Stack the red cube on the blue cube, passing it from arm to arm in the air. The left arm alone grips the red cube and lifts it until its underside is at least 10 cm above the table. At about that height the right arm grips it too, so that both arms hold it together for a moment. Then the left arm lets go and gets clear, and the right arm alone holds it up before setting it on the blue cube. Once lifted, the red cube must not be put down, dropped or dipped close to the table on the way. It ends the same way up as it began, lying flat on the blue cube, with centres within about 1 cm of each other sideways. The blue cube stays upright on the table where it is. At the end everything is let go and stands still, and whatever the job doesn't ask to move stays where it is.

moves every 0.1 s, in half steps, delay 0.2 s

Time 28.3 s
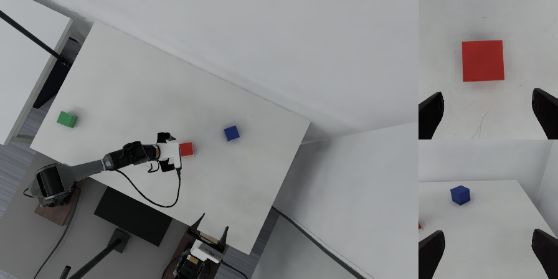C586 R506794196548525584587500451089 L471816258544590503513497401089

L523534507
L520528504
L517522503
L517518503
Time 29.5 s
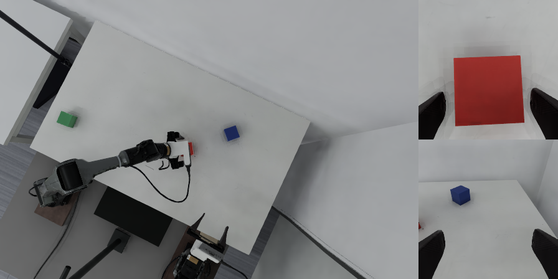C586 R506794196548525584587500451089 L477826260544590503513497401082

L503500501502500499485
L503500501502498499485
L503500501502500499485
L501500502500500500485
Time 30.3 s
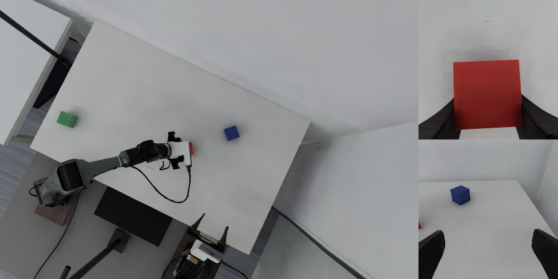C586 R506794196548525584587500451089 L477826260544590503513497401044

L498502501500500500492
L498500501500500500492
hold
hold
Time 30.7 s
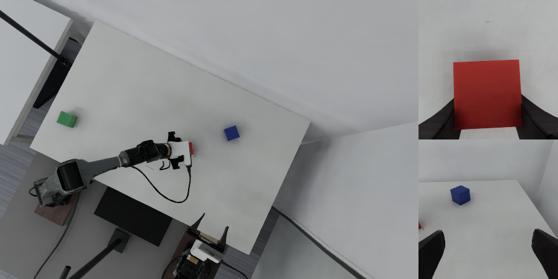C586 R506794196548525584587500451089 L477826260545589503513497401044

hold
R501490506498498496500 L498492501
R504478513497496490500 L497482499
R499452538498486481500 L492458497
R493424559498476472500 L488434497500502500490
R477404580501466466500 L480420496500514500490
R465390593508458465500 L475418494500522500490
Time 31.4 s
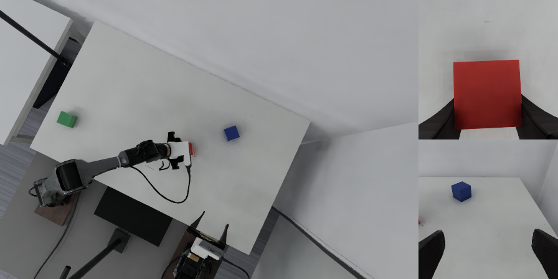C586 R505793201542529586590492458089 L476821259544590502511497401044

R456400593510458471500 L469428495500528500490
R451412586511458477500 L464438491499526498490
R459426571510466484500 L471452490497522499490
R455432567510464488500 L460460486496522502490
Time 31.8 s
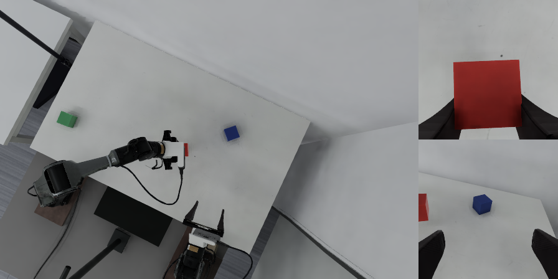C586 R499785212527526593595481477089 L472811259545589498499498400044

R447436570510462493500 L449466482496524502490
R452442561511464495500 L453472481496522502490
R445446560509462496500 L446474480495522503490
R440452560507462497500 L438476477495524503490
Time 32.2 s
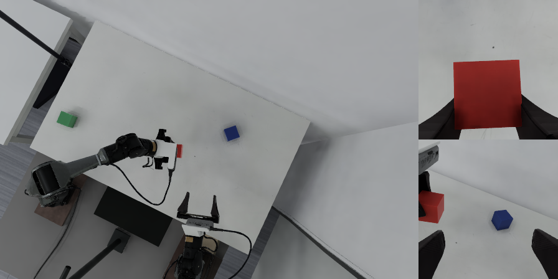C586 R491781222509526596597476497089 L466805257545589493487499401044

R454456551508472498500 L445482478493520503490
R449460551507470501500 L439484476493520503490
R444462554505466502500 L431486472493522503490
R455462544505474502500 L440492473493518503490
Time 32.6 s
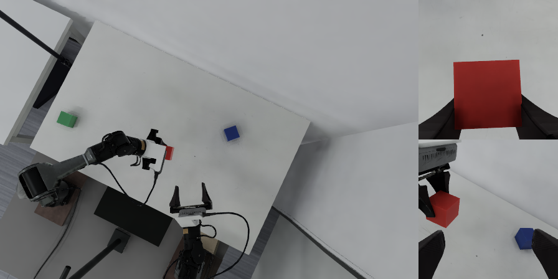C586 R482780228490527596596476517089 L457800256544589489475500403044

R449464542505470502500 L439494472491520504490
R444470545502468504500 L432496471490520503490
R458466538504476505500 L447500473488516503490
R453470536505474506500 L446504471488516503490
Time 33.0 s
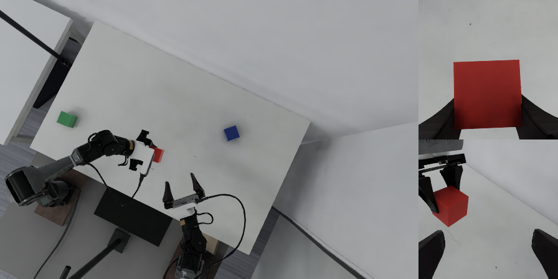C586 R471782235468532589589479540089 L445797254543589485464502407044

R444474536503470507500 L443506470487516506490
R436480538500462509500 L438506468487516506490
R432482533498460510500 L440508467487516506490
R434486528495460509500 L448510467487514504490
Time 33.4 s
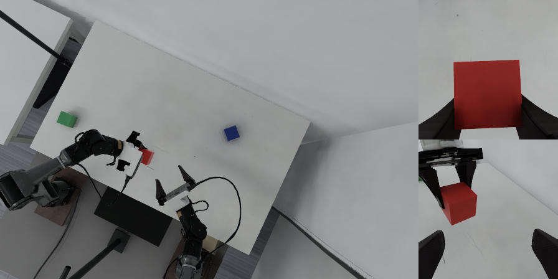C586 R462785238451535580581485556089 L437796252542589483458503409044

R441486524495464509500 L456512468485512505490
R460478522502478508500 L470512470485508505490
R469476519503482507500 L477512471485506505490
R474474519503484507500 L481512474483504506490
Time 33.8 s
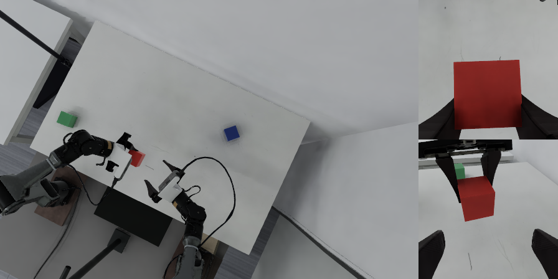C586 R451790238432539562566495575089 L430795251541589482452504412044

R475472521503486507500 L482514473483504506490
R479472521505488506500 L485514474483504506490
R489466523509496505500 L490514474483504506490
R491464522509498505500 L490514474483504506490
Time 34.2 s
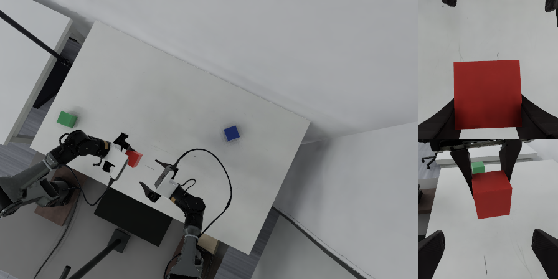C586 R446792238424540551556501583089 L428794251541589482451505413044

R493464523509498505500 L490516476483502506490
R491466522507496505500 L492516475483502506490
R491466522509496505500 L492514475483502506490
R491466522509496505500 L491514473483502506490
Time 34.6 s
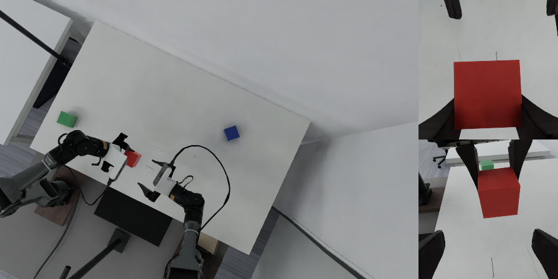C586 R444794237420540545551505586089 L428795251541589482451505413044

R493464523511500504500 L491514473481502507490
R498460523511504504500 L492516475481502507490
R502458526512506503500 L495516476483502506490
R502458528512506503500 L495516476483502506490
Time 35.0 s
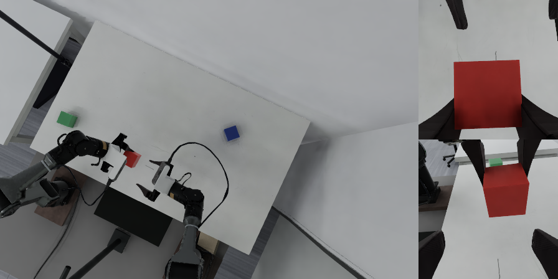C586 R443795237418541540547507588089 L427794251541589482451505413044

R502458528514508502500 L495516476483502506490
R504456527515508504500 L495514480485502505490
R504462522512508503500 L496512487489500505490
R504472518510506502500 L499508494493500503490
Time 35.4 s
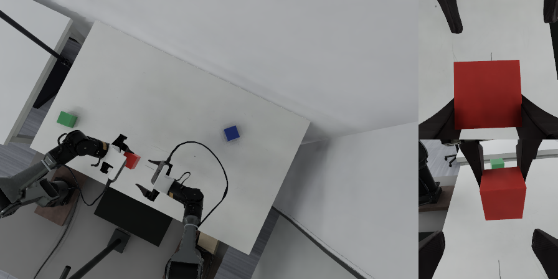C586 R442793238418539541547506588089 L427795248539589477450499413044

R503484510506504499500 L498504496
R503494505
R502498504
hold
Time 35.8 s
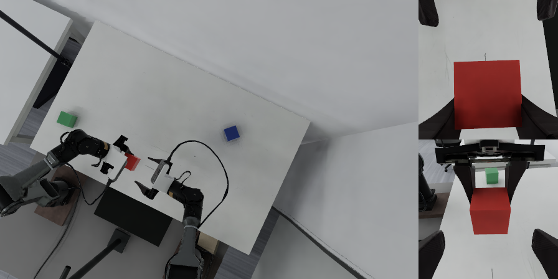C586 R443790240418537544548503587089 L427796248538589474450497414044

hold
hold
hold
hold
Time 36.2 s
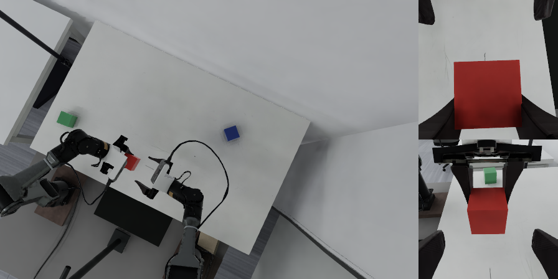C586 R443790240419538545549503587089 L427796248538589474450497414044

R489500505
R478498510
R465502519498502501500
R460508524
R463514525496504502500
R468514522
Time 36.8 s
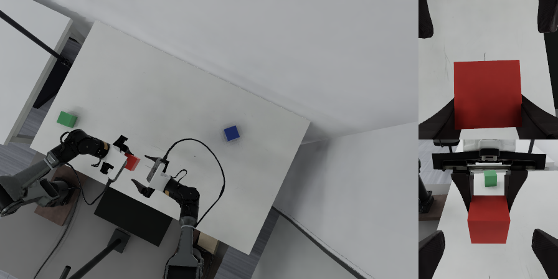C586 R438789242419537545549501587089 L427796248538589474450497414044

R475512517
R480512514
R484512512
R486510511
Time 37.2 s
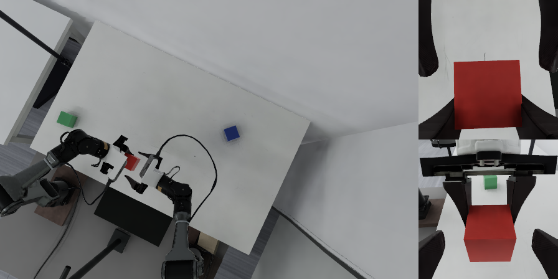C586 R433791245419537545550503587089 L427796248538589474450497414044

R485510510
R486508509
R488508508
R493504503500500500492
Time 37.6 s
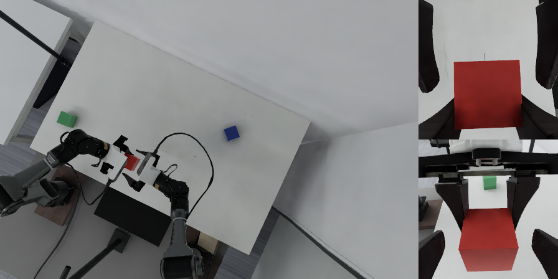C586 R430792247419538546550503586089 L427796248538589474450497414044

R496502502502500499492
R498502501502500499485
R499502498501498497485
R499504498499498498485
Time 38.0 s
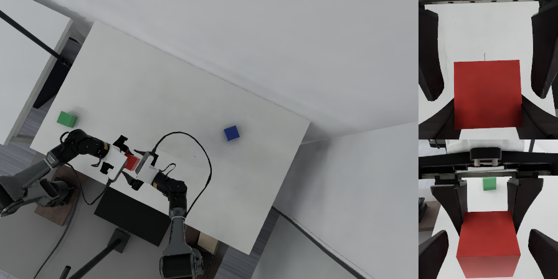C586 R429792248420537546551503586073 L427796248538589474450497414044

R499502498499498498485
R498502496500498500485
R499502498500498500485
R499502498500498500485
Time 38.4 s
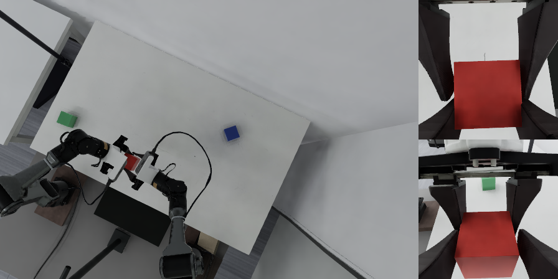C586 R429793248420538546551503586052 L427796248538589474450497414044

R501502497500500500485
R502502499500500500485
R502502499500500500492
R502502499500500500492
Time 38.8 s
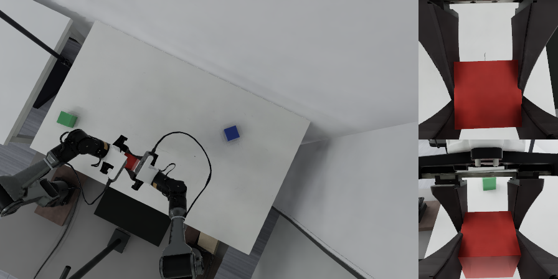C586 R429793247420538546551502586044 L426796248538589474450497414044

R502502499500500500492
hold
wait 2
L500500500502500499527
L500500500502500499527
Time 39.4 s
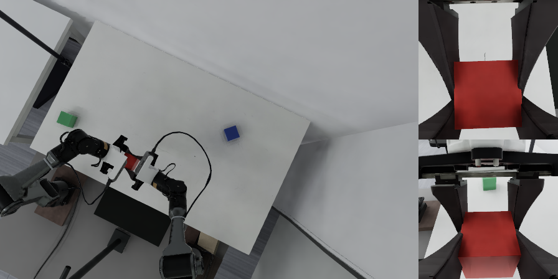C586 R429793247420537546550502586044 L426796248538589474450497414044

L501500502500500500517
hold
hold
hold
